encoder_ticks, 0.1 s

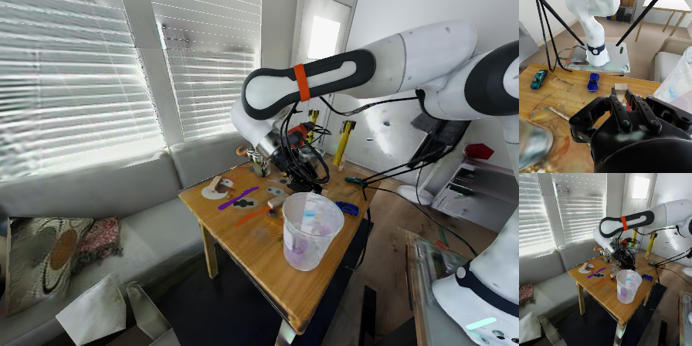R joints -10 34 27 -77 -1 56 18, 449 111 78, -82 -3 -57, -4 100 1, 25. Camera 392 505 371, 47 -70 -54, -83 -56 1
1935,2440,2352,1170,2037,2680,2258,25

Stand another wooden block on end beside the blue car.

1929,2433,2353,1151,2038,2698,2251,0
